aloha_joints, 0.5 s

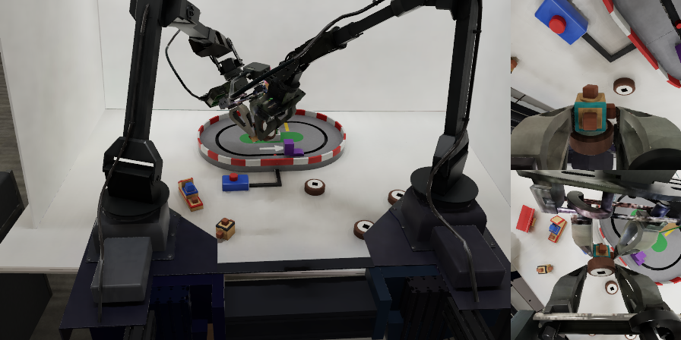R joints 45 8 27 1 34 -6, 292 15 166, 24 29 -93, 77 -64 0, 50. L joints -22 28 2 -32 81 -59, 321 40 151, -47 -38 -80, 72 -69 -9, 42. Camera -723 124 713, 84 -6 -55, -7 -100 0
[-0.377, 0.482, 0.042, -0.559, 1.416, -1.037, 0.62, 0.785, 0.133, 0.473, 0.020, 0.586, -0.100, 0.74]

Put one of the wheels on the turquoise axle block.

[-0.395, 0.482, 0.044, -0.577, 1.420, -1.034, 0.00, 0.782, 0.136, 0.471, 0.025, 0.584, -0.106, 1.00]
